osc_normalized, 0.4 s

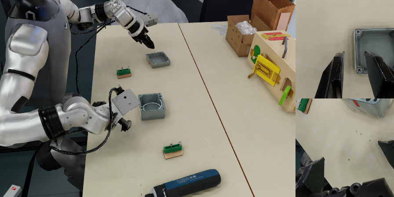R 181 -131 43, 24 75 -62, 77 -54 -35, 80. L 313 244 57, 61 15 -78, 24 -97 0, 26. Camera 224 -698 580, 6 76 -65, 100 -8 1

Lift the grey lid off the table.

[0.000, 0.000, 0.000, 0.000, 0.000, 0.000, -1.00, 0.075, -0.005, -0.186, -0.002, 0.004, 0.033, 0.44]
